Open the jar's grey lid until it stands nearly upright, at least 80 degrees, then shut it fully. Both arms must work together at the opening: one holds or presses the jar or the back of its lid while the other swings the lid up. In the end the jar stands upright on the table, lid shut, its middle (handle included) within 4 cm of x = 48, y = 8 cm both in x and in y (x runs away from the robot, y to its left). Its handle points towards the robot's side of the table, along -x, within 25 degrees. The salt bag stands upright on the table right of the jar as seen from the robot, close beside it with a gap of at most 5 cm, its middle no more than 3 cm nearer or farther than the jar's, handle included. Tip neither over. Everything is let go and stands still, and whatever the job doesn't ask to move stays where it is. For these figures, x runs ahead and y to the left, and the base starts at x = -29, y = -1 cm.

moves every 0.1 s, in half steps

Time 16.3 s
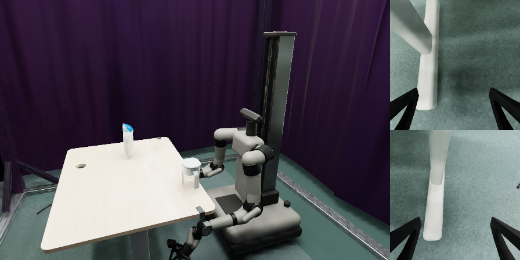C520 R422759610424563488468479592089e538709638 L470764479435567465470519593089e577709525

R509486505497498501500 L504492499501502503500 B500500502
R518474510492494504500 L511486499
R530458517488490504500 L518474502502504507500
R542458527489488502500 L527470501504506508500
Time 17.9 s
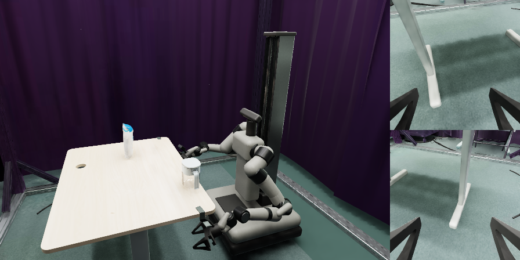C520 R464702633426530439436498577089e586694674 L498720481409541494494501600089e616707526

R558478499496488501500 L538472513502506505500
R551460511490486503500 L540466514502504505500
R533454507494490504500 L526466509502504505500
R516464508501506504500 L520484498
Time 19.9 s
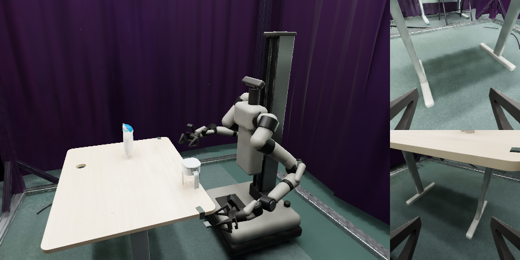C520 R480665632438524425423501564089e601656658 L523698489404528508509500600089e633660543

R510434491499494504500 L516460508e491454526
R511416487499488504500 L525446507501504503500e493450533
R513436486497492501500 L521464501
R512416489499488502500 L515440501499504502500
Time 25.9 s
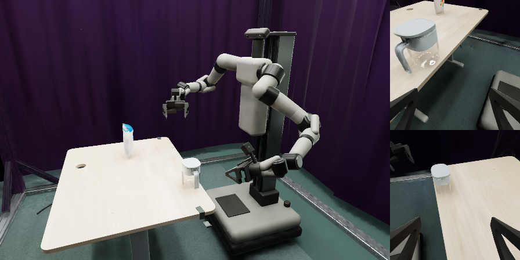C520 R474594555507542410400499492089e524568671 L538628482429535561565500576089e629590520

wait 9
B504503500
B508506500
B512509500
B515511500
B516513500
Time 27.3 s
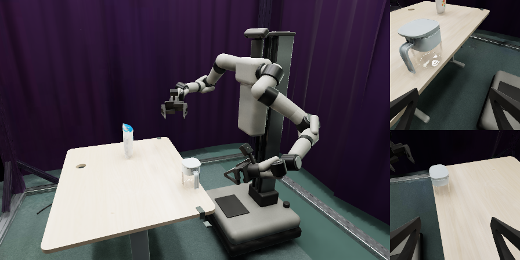C520 R473594553507542410400499492089e522568669 L536628480429535561565500576089e628590519

B516513500
B516513500
B516513500
B516513500
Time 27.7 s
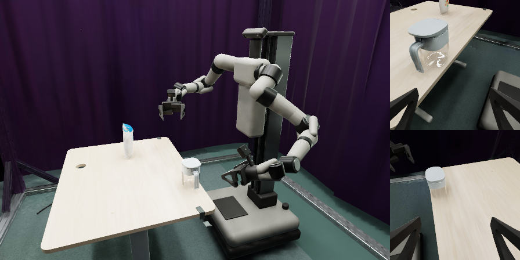C520 R469594549507542410400499492089e519568665 L533628475429535561565500576089e625590514

B516513500
B516513500
B516513500
B516513500
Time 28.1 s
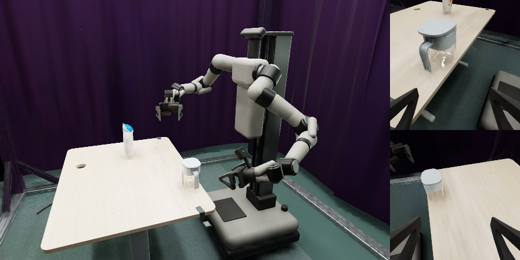C520 R466594545507542410400499492089e516568661 L530628471429535561565500576089e622590510

B516513500
B516513500
B516512500
B515512500
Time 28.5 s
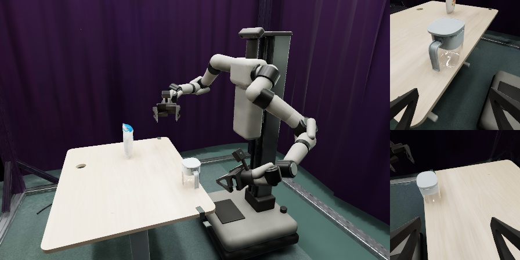C520 R464594541507542410400499492089e514568657 L527628468429535561565500576089e619590506

B515513500
B515513500
B516513500
B516513500
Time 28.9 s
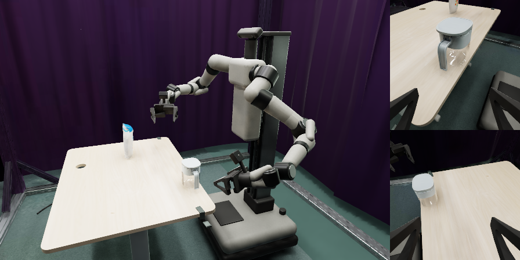C520 R461594536507542410400499492089e510568652 L524628463429535561565500576089e616590502

B516513500
B516513500
B516513500
B516513500
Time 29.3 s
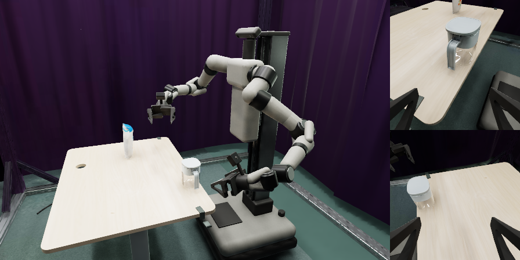C520 R458594532507542410400499492089e507568648 L521628459429535561565500576089e613590497

B516513500
B516513500
B516513500
B512510500
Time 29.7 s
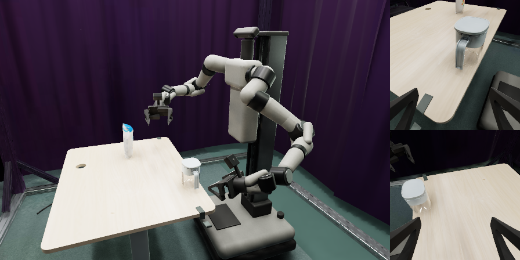C520 R455594528507542410400499492089e505568644 L519628455429535561565500576089e610590494

B508507500
B504504500
hold
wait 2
R514510490506496502500 L493508508500506500500
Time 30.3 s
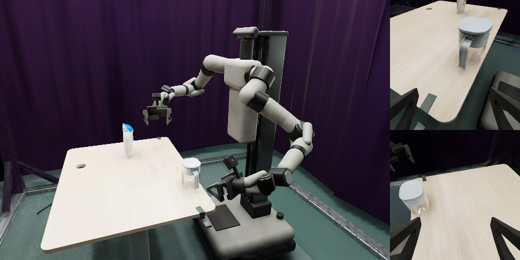C520 R454594527507542410400499492089e504568643 L518628454429535561565500576089e609590492

R529518478512492502500 L484512516500514500500
R544522464516490503500 L476518528500520500488
R549518456516488508500 L471516530498526499488
R549514456514488507500 L473516529500526500494e478478448
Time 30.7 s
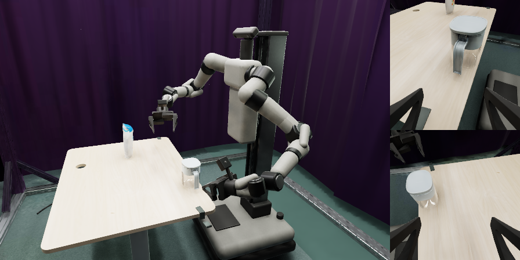C520 R464601521513554417401501484089e500568638 L513632460438534571575500566077e605590487

R545512456516490508500e471492467 L474516527498524499491e476470441
R545516456518490510500e469490460 L471516524498522499491
R540516457516490510500 L470514526498522499495
R535520459516492508500 L472514526498524499494e459482459
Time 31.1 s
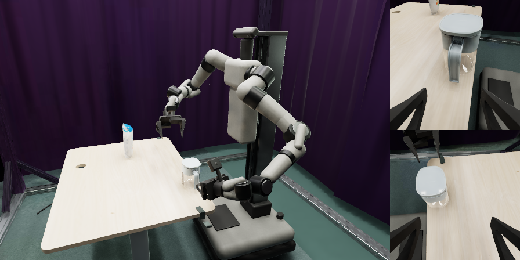C520 R473605513517563425403499477089e496568632 L508634465448534578583500556068e599586479

R542524457518492508500 L473514529498524499493e456478455
R541520455516490508500 L473512524497522501500
R536516457514492507500 L473506523497516503500
R529514464514494507500 L482508528498512499500e477488481
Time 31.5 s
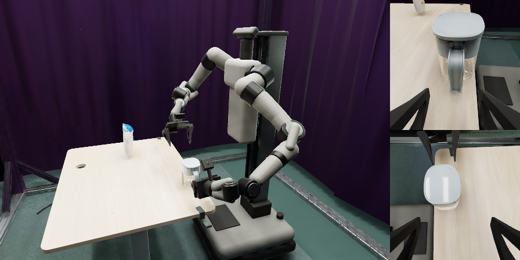C520 R484611505520575436405500470089e491568620 L502637471460534585591501542061e591583473

R530512468511494506500 L488508530500510500500e482482479
R520510473508494507500 L492508518498508499500
R513510481506496506500 L489502509
R505504487 L493502508
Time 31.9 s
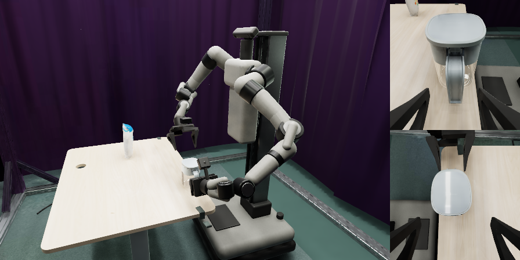C520 R489613500521579442406500466089e489568612 L501638474463535586592501539061e588581470

R503504491503500503500 L498508512501504498500e488488485
R503508491505500504500 L497508514e484486484
R508508488503498503500 L494502506500504500500
R504504489503498503500 L492498499
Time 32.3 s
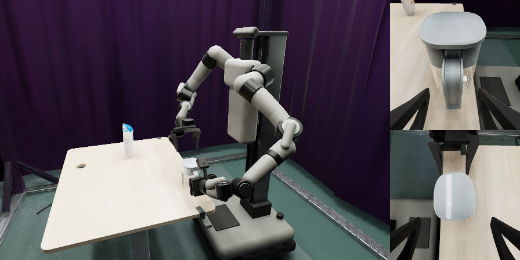C520 R491614499521580444406501465089e489569609 L500639477465535587593500537061e587579469

R503506491 L496502507
R506506489503498503500 L499508515500504500500e490492492
R504506493 L497506514e489490490
R499502497
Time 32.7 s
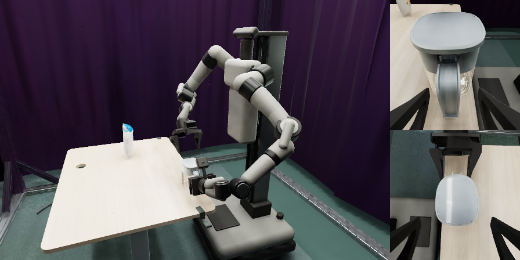C520 R492615497522581446407501463089e489568607 L500640480468534588594499535061e585578468

R494502500 L496498492
R496502501
R496502501
R496502501
R496502499
R498502499
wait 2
L498502499500500500460
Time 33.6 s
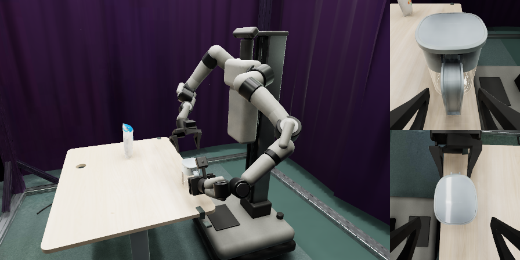C520 R492614497521582446407500464089e488568607 L500639479467535588594500535054e585578467

L499502497500500500460
L500502500500500500460
L500502500500500500474
L500502500500500500480
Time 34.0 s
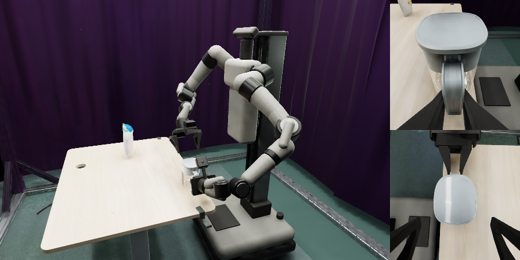C520 R492614497521582446407500464089e488568606 L500639479467535588594500535021e585578467

L500502500500500500480
L500502500500500500480
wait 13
R503518491500498500500
R507534479500496500500
R512548472
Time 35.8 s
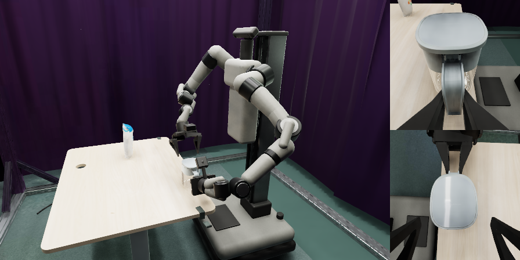C520 R492619495520582447407499463089e489569604 L500639479467535588594500535021e585578467

R515550469498494499500
R515540475
R510528484
R508514490
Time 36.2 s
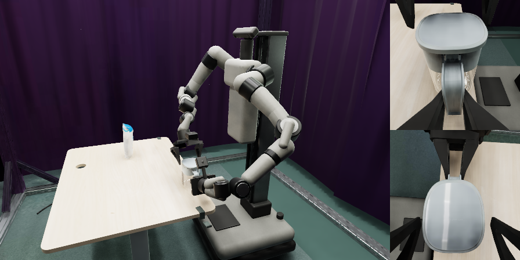C520 R494626491521582447408499461089e490572600 L500639479467535588594500535021e585578467

R506510494
R503506497500500500495
R501504496500500500495
R503504499499500497495
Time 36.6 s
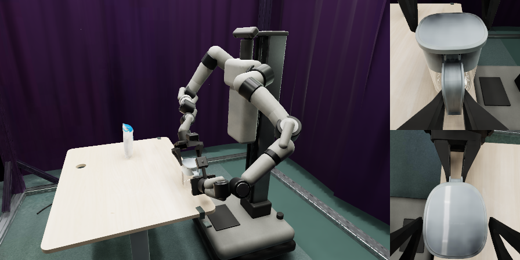C520 R494626490521582447408499461084e490572600 L500639479467535588594500535021e585578467

R500504500499500497495
R499504502501500498495
R502504501500500500495
R500502500500500500495
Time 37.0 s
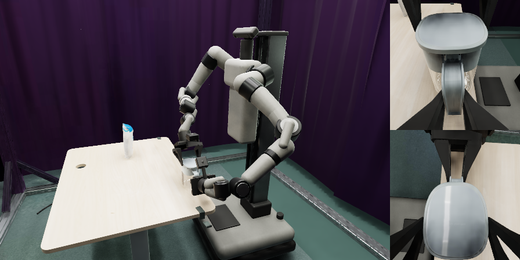C520 R494626490522582447408499461077e491573600 L500639479467535588594500535021e585578467

R498502499500500500495
R500502500500500500495
R500502500500500500495
R500502500500500500495
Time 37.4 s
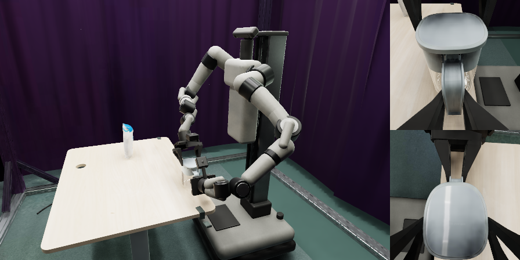C520 R494626490522582447408499461076e491572599 L500639479467535588594500535021e585578467

R501496496502500501509
R502488494
R506478487506500502500
R508468482506500502500
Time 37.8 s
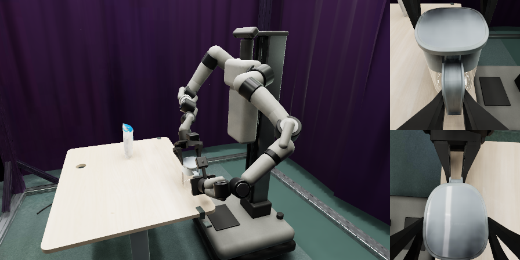C520 R495624490520584450408499462076e490572597 L500639478467535588594500535021e585578467

R514466471506498502500
R515470467506498502500 L502504501
R517476463505498504500 L501504503
R516482465505498504500 L501504503
